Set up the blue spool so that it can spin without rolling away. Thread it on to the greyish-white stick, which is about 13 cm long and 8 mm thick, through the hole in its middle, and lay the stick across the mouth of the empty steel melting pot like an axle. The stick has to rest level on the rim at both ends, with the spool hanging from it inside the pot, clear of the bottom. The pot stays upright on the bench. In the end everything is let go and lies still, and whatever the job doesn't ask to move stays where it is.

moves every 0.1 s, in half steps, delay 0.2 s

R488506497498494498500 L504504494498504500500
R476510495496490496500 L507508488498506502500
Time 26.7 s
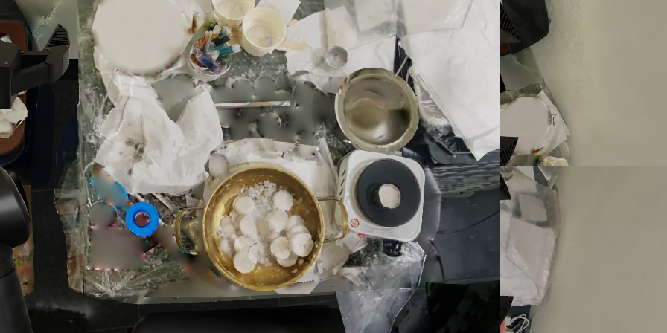C575 R626662341475556579595498532094e621627211 L459665332518558579597501477095e477628204

R456520490494480492490 L515518473496512504500
R439530487493472490490e558484501 L524524461494518506500e448480461
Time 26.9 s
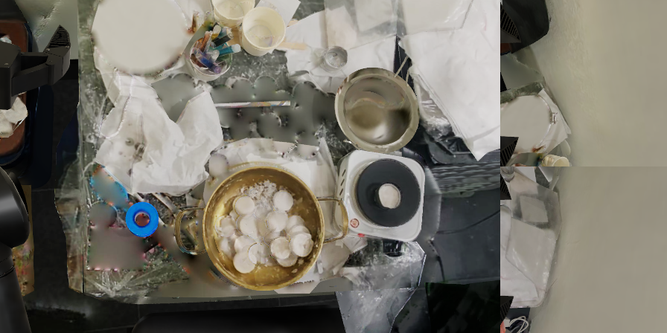C575 R624662341473557577594497535094e622626211 L459666331520559579597501475095e476628203

R456522490494480492492e554484501 L513518473494512504500e446480469
R459524488493480490489 L516522467494514506495
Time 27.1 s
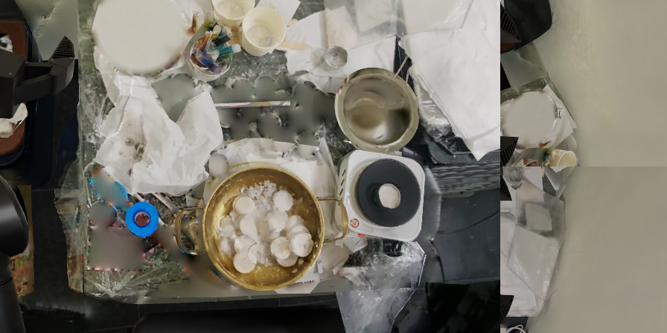C575 R618665340468560573590495544088e626625211 L462668328524560576595502469095e473626201

R441528485491474489492 L526526457492520506495
R452522489494478492494 L522524463492516506495
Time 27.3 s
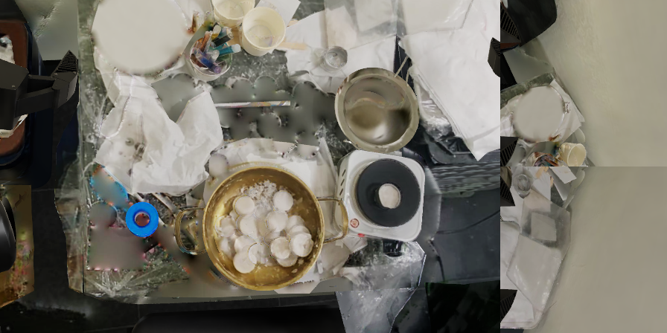C575 R614667338465563570587493550084e631624212 L463669325526562574594503465094e468625197

R454522492494478492490 L520522467494516506495
R443528487491474489492 L528526457494520506500e463478474
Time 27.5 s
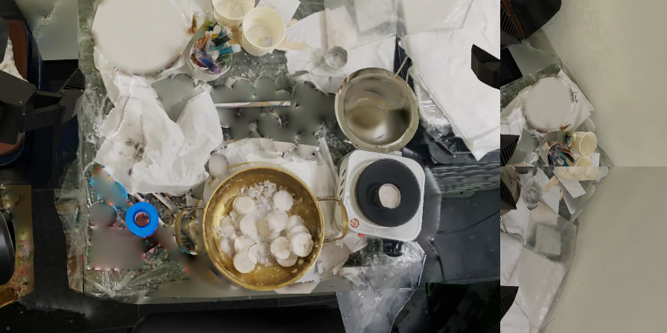C575 R609669337462565565582491557078e633623213 L465672321529565570591504459090e466623195

R452520491494480492494 L518524463494516506500e469480478
R452522491494478492490 L520524461492516506500
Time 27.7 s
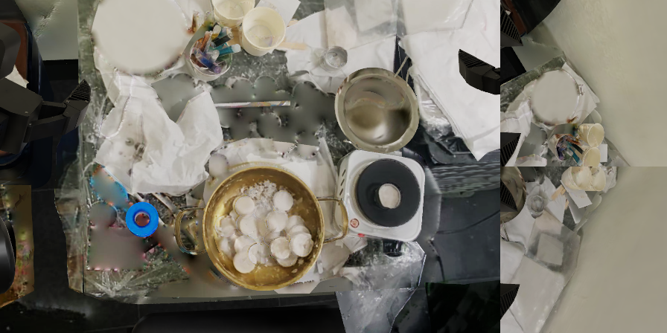C575 R603672336458569559576490565073e634623215 L468675317533567567588504453088e463622193

R443528487493472490492 L526526457492520506500
R452520491494478492494 L522522465494516506500
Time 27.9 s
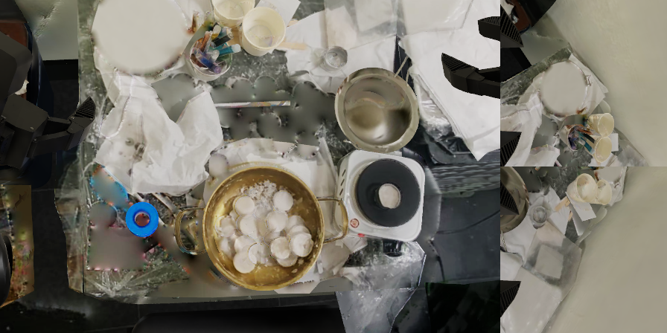C575 R599674335456571555571489570069e636622218 L470677313535569563585505448087e460620191

R452522491494478492491 L520524463494516506494
R443526489493474488492 L526528455492522506494
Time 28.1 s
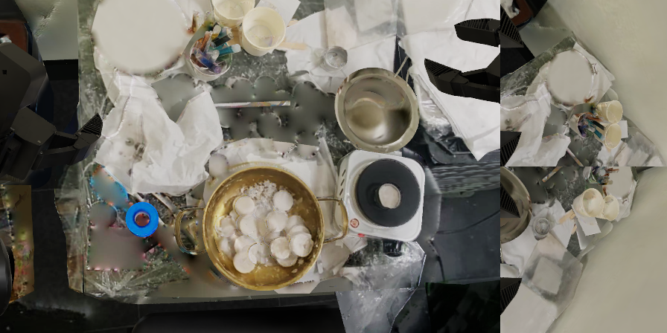C575 R593677334454574549564489576064e637621221 L472679309537571559582505443087e459619190

R452520489494478492494 L520524465494516506495
R454520490492478492490 L520524465494516506495
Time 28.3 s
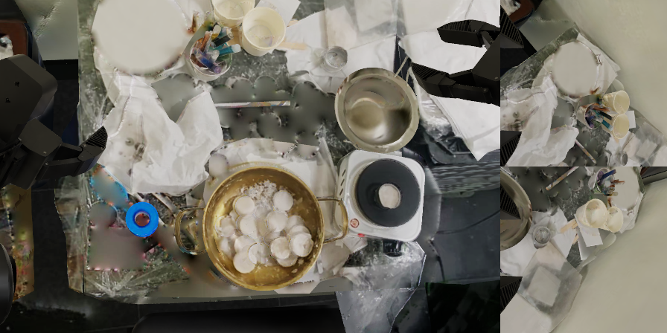C575 R587679333453577543556488582058e637621225 L475682305540574554577505436084e457617189

R447528487491474487492 L526528455492520506500
R452520491494480492494 L518524463492516504500
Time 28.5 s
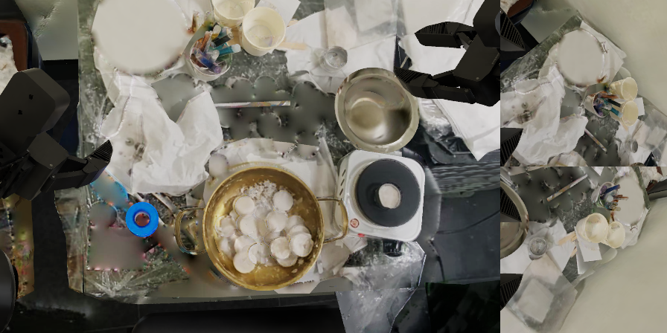C575 R583682331452579537550489586055e637621229 L477684302542575551573505432081e455616188

R452522491494478492490 L520524463492516506500
R443528487493472488492 L524528455494520508500
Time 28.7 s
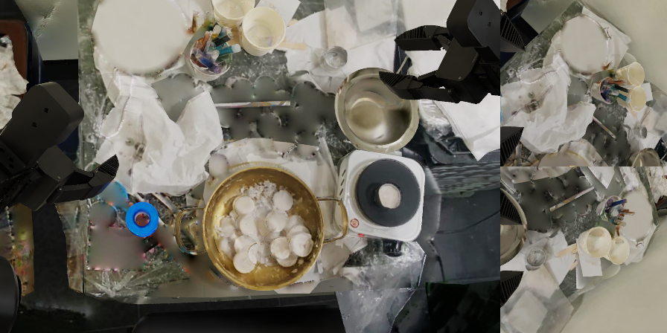C575 R578684330452582532542490590050e636620233 L480686298544577546569504428079e453615188

R450518491494478492494 L524522463494516504500
R450520491494478492490 L520524461492516504494
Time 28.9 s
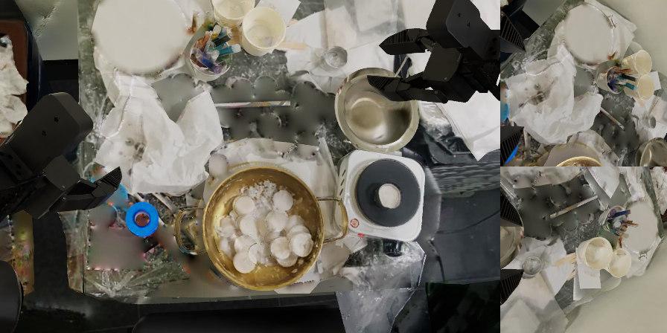C575 R573687329453585525533491594044e635620237 L482689294544579541564505423079e452614187

R445528489493474490492 L522528457492520506494
R448518491494478494494 L520524463494516506500
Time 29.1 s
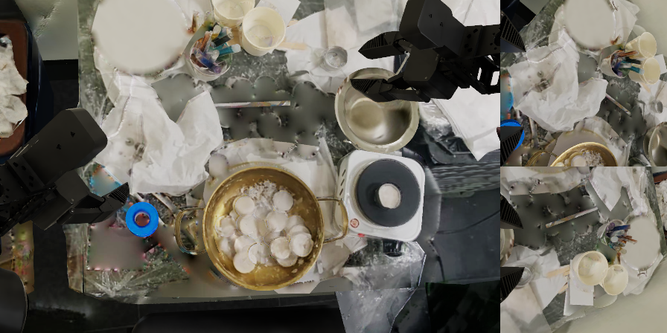C575 R569689328454587520526492596040e632619241 L484691291546581537559503420078e450612187

R456524492494480492492 L520524463494514504500
R450534489495478490494 L524528457494514504500
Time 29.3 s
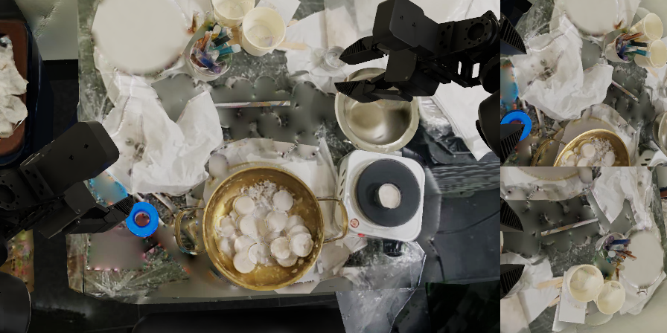C575 R562691326454588513517494598035e629619245 L486694287546583532554502416074e449612187

R448528489494480492500 L522528461496512504500
R462530492494486494500 L518522469496510502500
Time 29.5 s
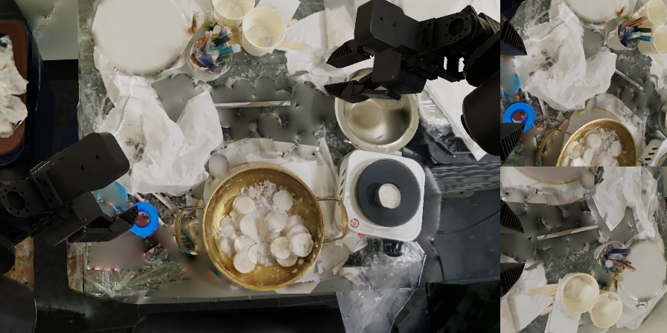C575 R557694325457590508509495599031e626618249 L488696283546584528550501413074e448611187

R468534496496488494500 L511518475496506502500
R470532492498490496500 L509516478498504502500
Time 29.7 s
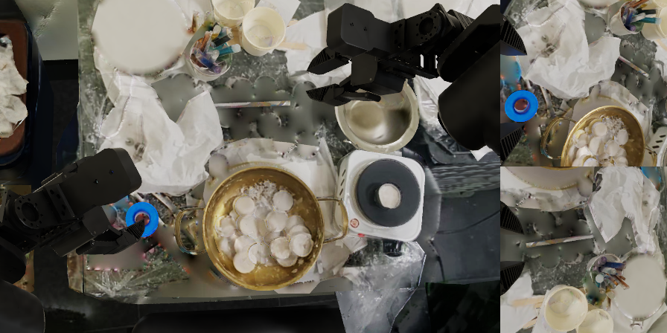C575 R554697325458591504503497600030e622618252 L491698280547585525547501412074e448611186

R476524497498492496500 L509514482498504502500
R482520497498494496500e485490523 L507512486
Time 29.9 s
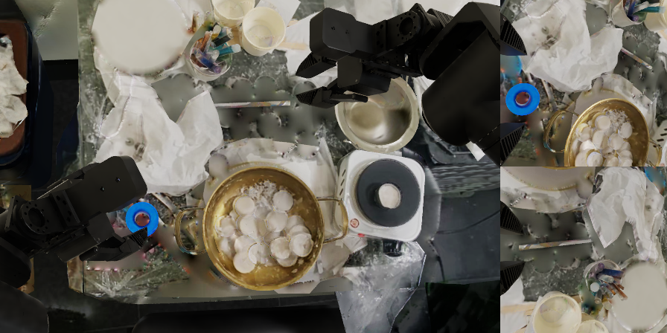C575 R550700324460591502500498600030e618618254 L492700278547585524545500411074e448611186

R486512499e493490520 L505508490500504502500
R494512500500496498500 L502506492
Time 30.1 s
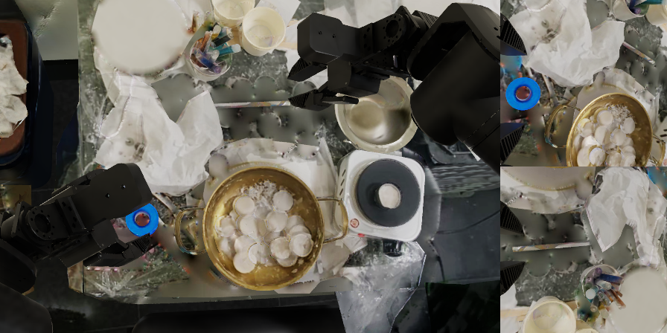C575 R548703323460592500497499600030e617617256 L492701276547585523544500410074e448610186

R494512498498496498500 L502506492
R488510497 L502506492
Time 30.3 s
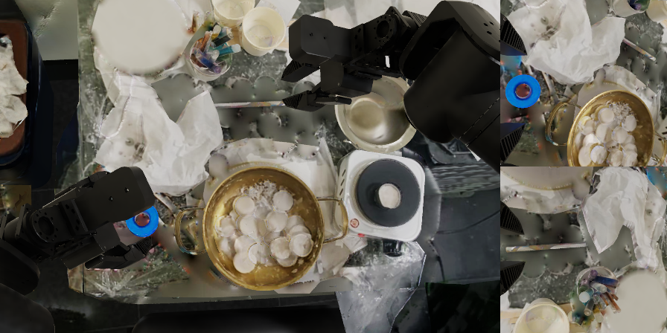C575 R548704323461592500496498600030e616616257 L493701276546586523543500410074e448610186

R486510497498496500500 L502506492498502500500
R488512497 L504506492
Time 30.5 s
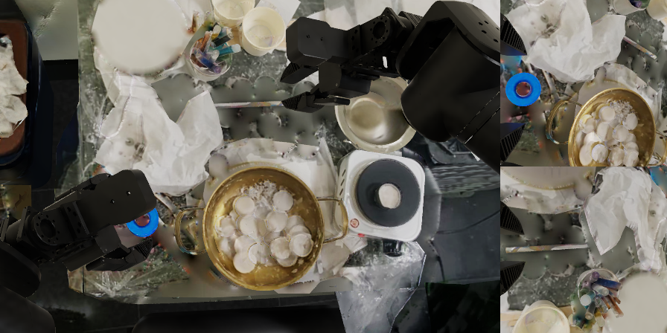C575 R547705323462592499495499600030e614616258 L493702275546586523543500410074e448610186

R490508497500496498500 L502504496
R494504498e499492510
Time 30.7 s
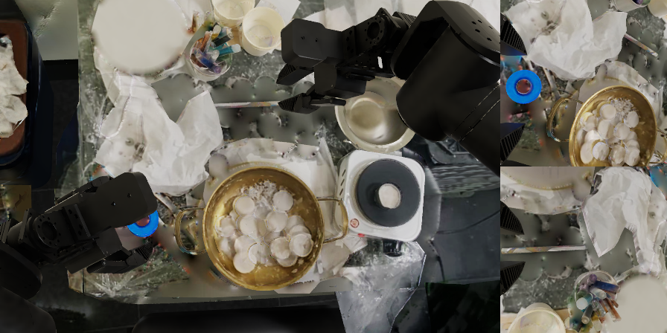C575 R546706323462592498494500600030e613616259 L493702274547586521543499410074e448610186

R498500500e503494510
R506500504
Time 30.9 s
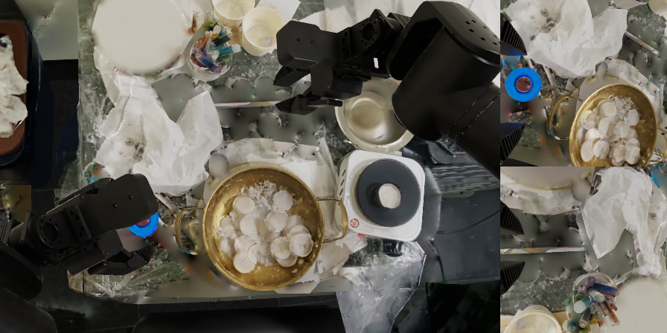C575 R544707322462592497493500600030e613615259 L494702274547586521543499409074e448610186

hold
hold
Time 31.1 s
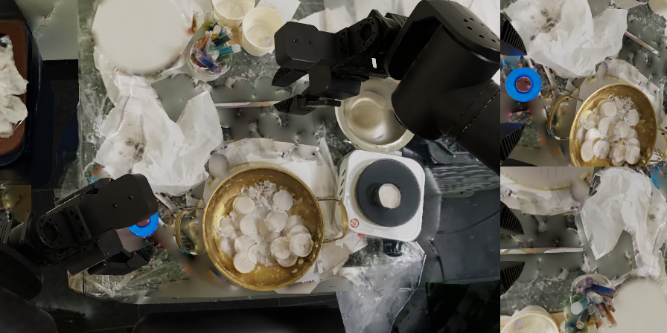C575 R545707323462593498493500600030e613615260 L494702274547586521543499409074e448610186

hold
hold
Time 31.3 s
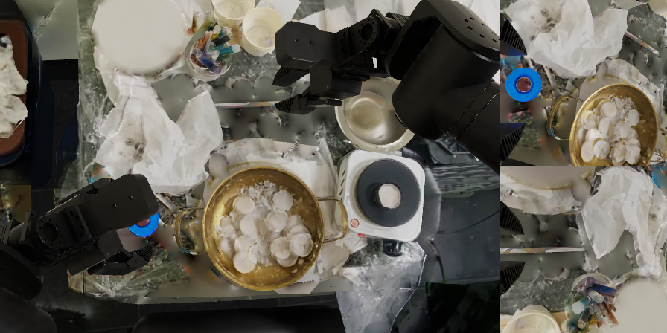C575 R545707323463593498493499600030e613615260 L494703274547586521542499409074e448610186

R500512502 L502512502
R502524502 L504524504
R504536502 L506536506
R506540504500498500500 L506538508
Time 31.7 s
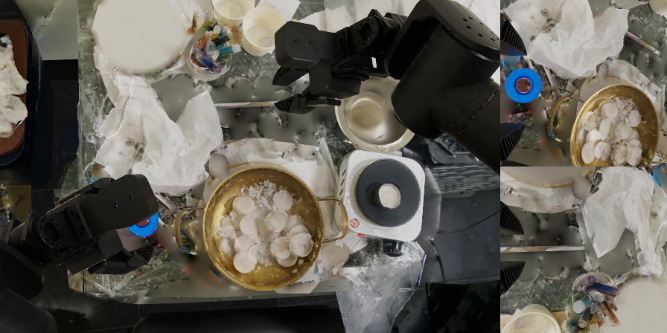C575 R545709323462593498493499600030e611615260 L494705274547586521542500409074e449611187

R506536502 L506536506
R506520500 L504520504
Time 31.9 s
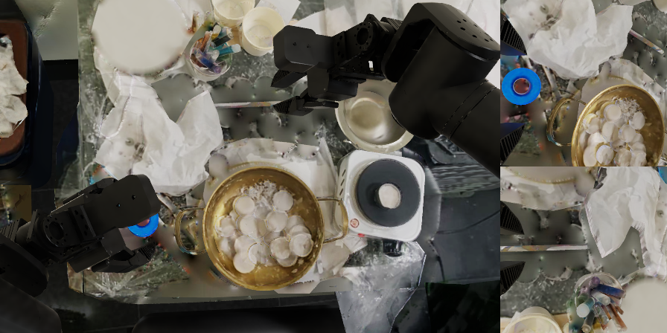C575 R545713324462593498492499600030e609614261 L494709275547586522542500409074e450613188

R502514500 L504514504
R498514502e487488515 L504516504
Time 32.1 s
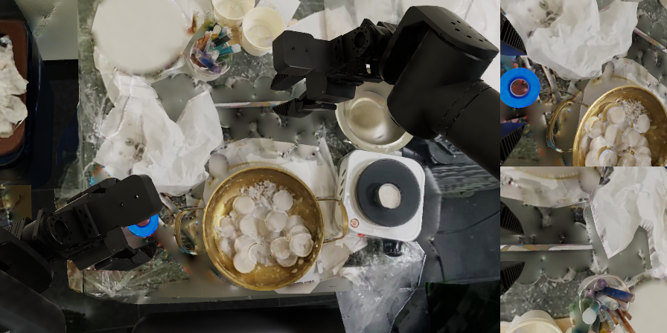C575 R546715324463593497492499600030e607614262 L495711275547586521542499409074e451614190

R498516500e487488515 L506518502
R506514502 L504516502
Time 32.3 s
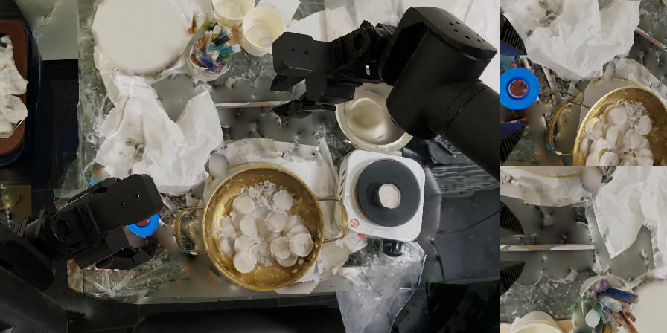C575 R545717324462592497492500600030e606613263 L495713276547586522542500409074e452615190

R502512500 L504512502
R500510500 L504512502500500500495
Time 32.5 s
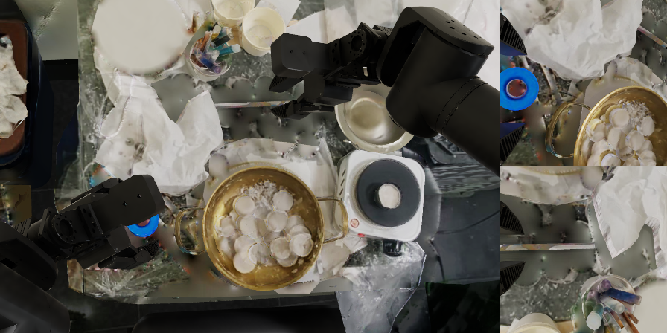C575 R546718324462593497492499600030e605612264 L495715276547586521542500409074e452615191

R498510500 L506514502500500500495
R500510500 L504512502500500500495
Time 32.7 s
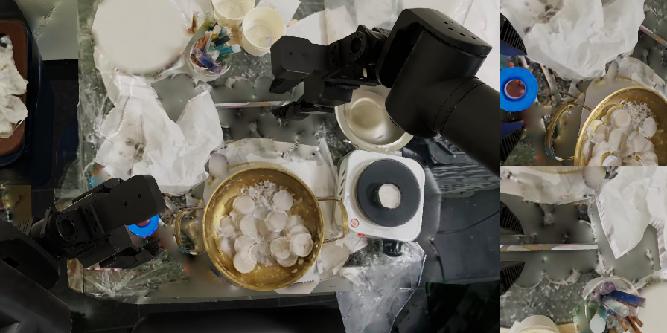C575 R546719324463593497492499600030e603612264 L496716276547586521542500409073e453616192

R500504500500498500487 L502506500500500500486
R500500500500498500487 L500500500500500500487
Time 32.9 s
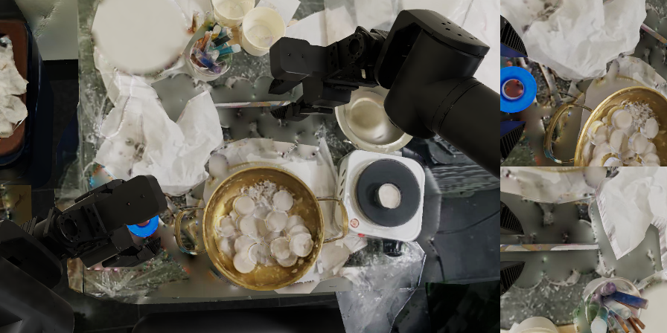C575 R546720324462593497492499600030e602612265 L496717276547586521542500409069e453616192

R500500500500500500490 L502500500500500500490
hold
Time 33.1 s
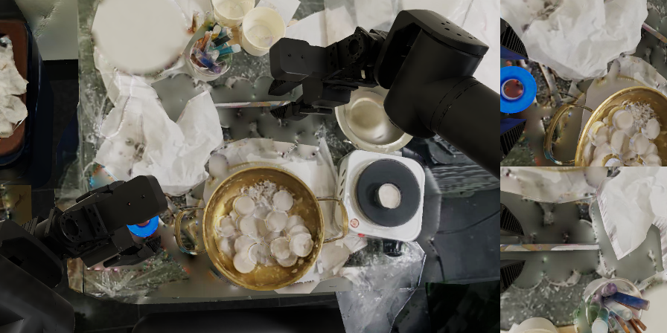C575 R546720324462593497491499600020e602612265 L496717276546586521542500409060e453617192

hold
hold
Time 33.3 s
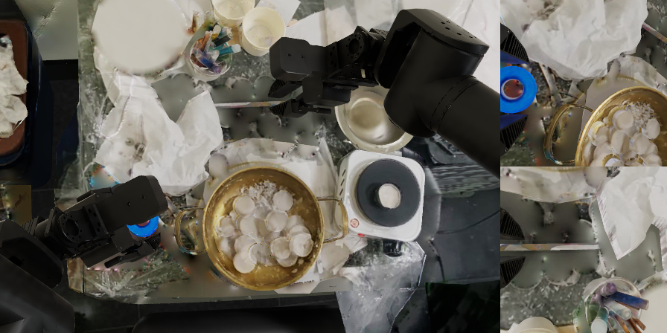C575 R546720324462593497491499600018e602612265 L496717276546586521542500409057e453617192

hold
R500502500500500500483 L500500500500500500460
R500502500500500500483 L500500500500500500460
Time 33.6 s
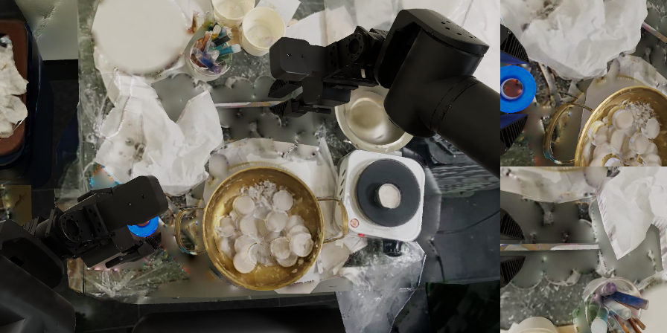C575 R546720324462593497491499600017e602612265 L496717276546586521542500409056e453617192

R502502500500500500489 L500500500500500500460
R502502498500500500494 L498500500500500500460
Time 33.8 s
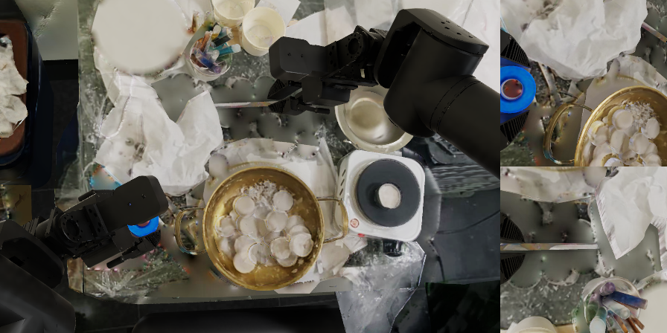C575 R545720324462593497491499600007e601611265 L496717276547586522542500409047e453617192

R502502498500500500494 L498500500500500500460
R504502498500500500494 L500500500500500500460
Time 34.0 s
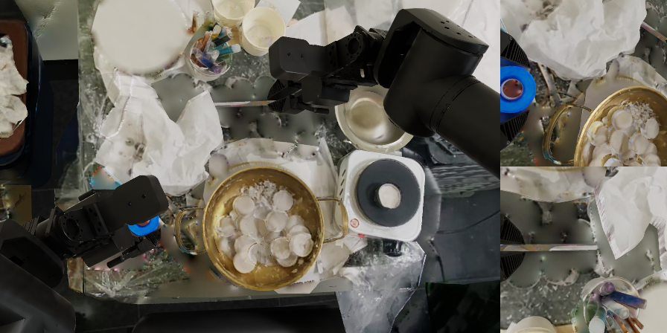C575 R545720324462592497491499600007e601611265 L496717276546586522542500409047e453617192

hold
hold
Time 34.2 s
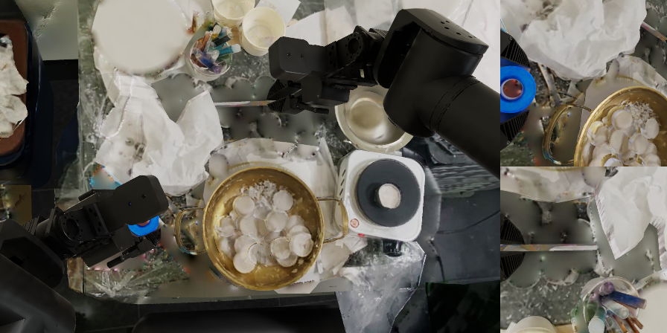C575 R545720324462592497491499600007e601612265 L496717276546586522542500409047e453617192

hold
hold
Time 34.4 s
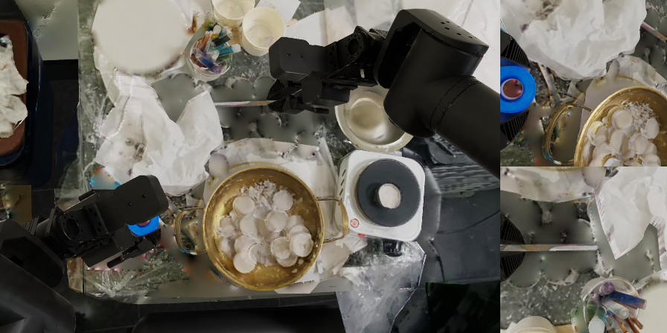C575 R545720324462592497491499600007e602612265 L496717276546586522542500409047e453617192

R502498498 L500486500498500498490
R504494498498502498494 L502470502496498494490
R502486498 L504446506497498490490
R498480500 L508432504495498488490
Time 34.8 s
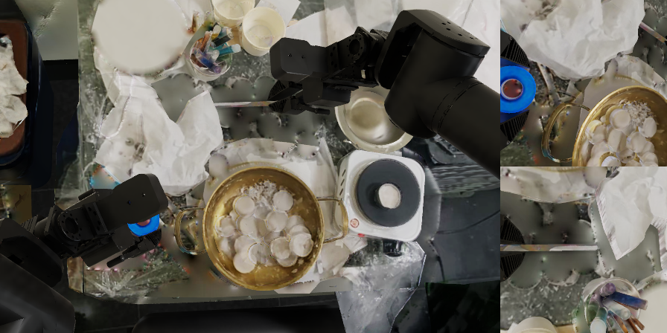C575 R546720324463593497492500600007e603612264 L497715277548585521543498410047e453616192

R496480502500502502493 L506442506497498490490
R498470500 L513446513493496484490
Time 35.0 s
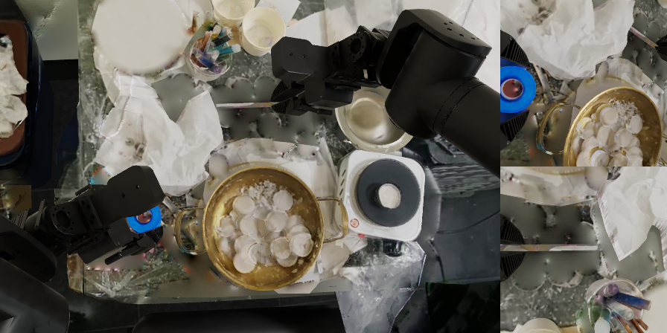C575 R547719323463593497492500600007e605612264 L497708277552583519543494410047e451615191

R500462498498504502493 L521444517489494477490
R502454496498506502493 L526454533489492473490
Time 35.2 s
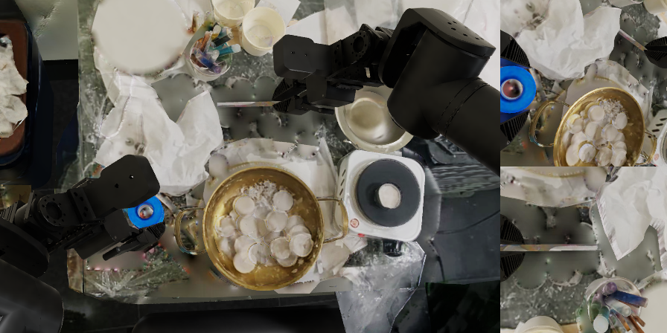C575 R548717323463593497493501600007e608613263 L499703277556581517544488411047e451614191

R502448492498506504493e552494497 L532468536488492469490
R509448488498506504493e554492497 L532476538486492467490
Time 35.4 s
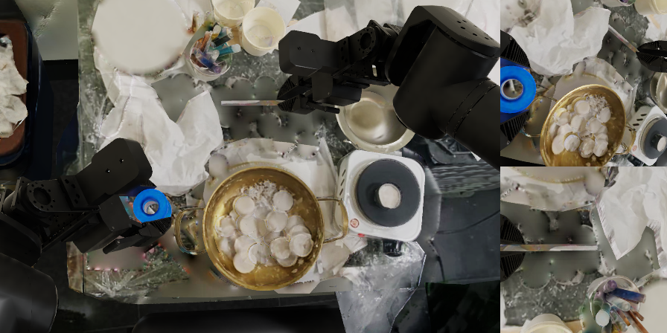C575 R549713322464593496496502600007e613613262 L502697280564575515544480413047e452616193

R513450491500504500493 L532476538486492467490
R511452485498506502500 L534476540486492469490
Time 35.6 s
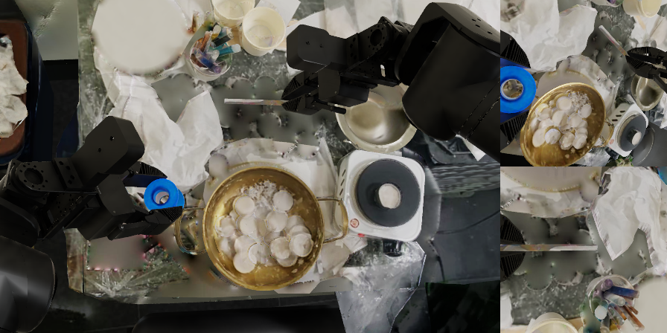C575 R551708321463593496499503600004e618613261 L506695283572568513543470415047e454618197

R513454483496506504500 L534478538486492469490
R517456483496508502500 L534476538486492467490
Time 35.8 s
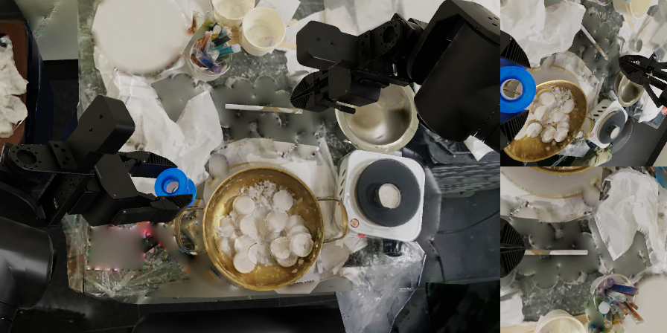C575 R552704319463593496501505600000e623612260 L509692286580560511542460418047e456620201

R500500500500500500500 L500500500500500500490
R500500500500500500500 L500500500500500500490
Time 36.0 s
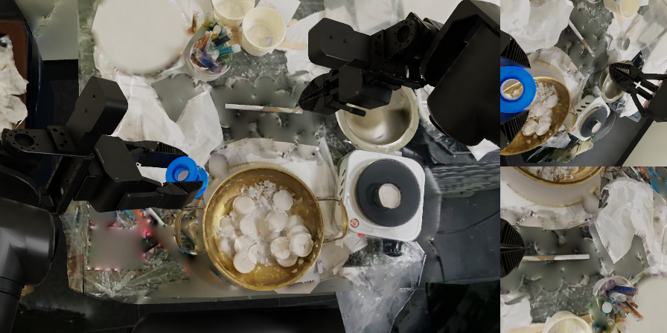C575 R555700317463593496505507600000e626612259 L513690290586550510538451422047e458622204

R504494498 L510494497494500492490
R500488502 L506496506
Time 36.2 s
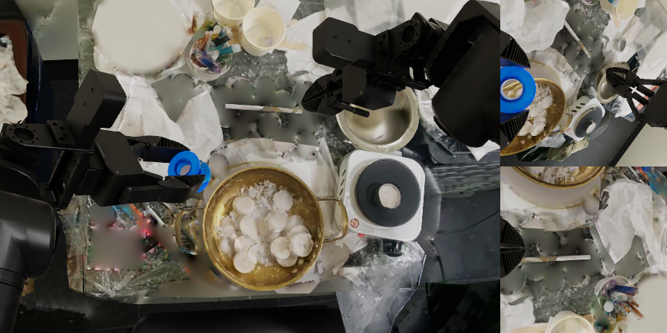C575 R555701317463593495504507600000e627612259 L513690289585552510539452421047e458622205

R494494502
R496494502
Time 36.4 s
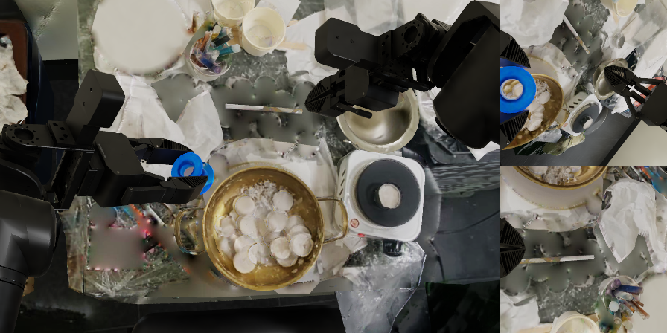C575 R556700317463593496505507600000e627612258 L513690290586550510538451422047e459622205

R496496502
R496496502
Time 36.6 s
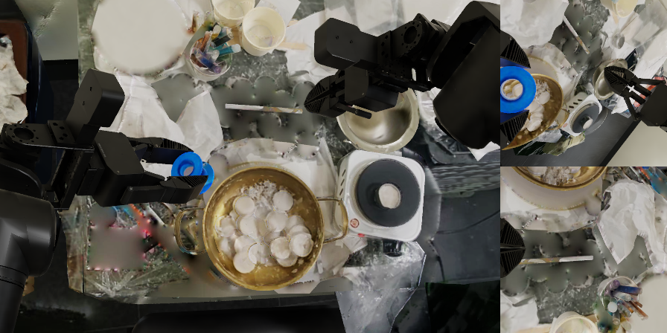C575 R556700317463593496505507600000e627612259 L513690290586550510538450422047e459622205

R492506508502500498514
R489518511504498496508
R485528511506496494519
R487530511504498494514
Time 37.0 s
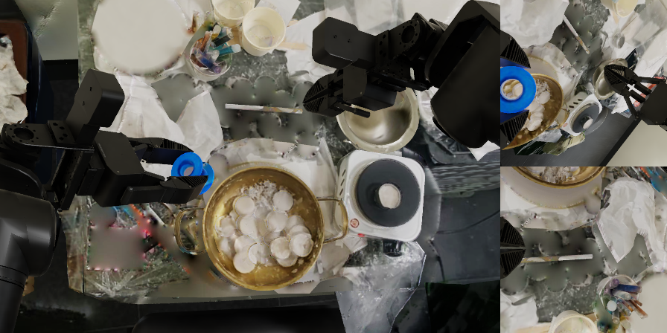C575 R554702318464593497504505600007e625613259 L513690290586550510538450422047e459622205

R487526509504498496511
R491520510504498496500
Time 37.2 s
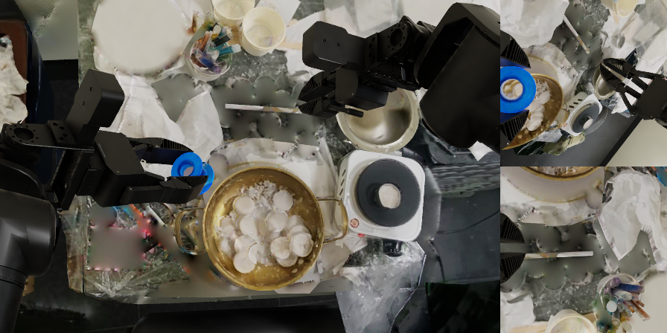C575 R553705319466594498504504600017e622613260 L513690290586550510538450422047e459622205

R494516506
R494508506502498498500
